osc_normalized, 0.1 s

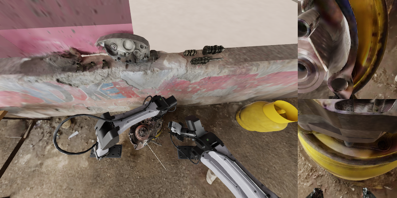R 135 -138 332, 19 64 -74, 96 -29 -1, 31. L 233 -50 345, 7 -1 -100, 61 -79 6, 6. Camera 57 4 979, 44 1 -90, 2 -100 0

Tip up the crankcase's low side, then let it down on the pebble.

[0.000, 0.000, 0.000, 0.000, 0.000, 0.000, 0.32, 0.000, 0.000, 0.000, 0.000, 0.000, 0.000, 1.00]
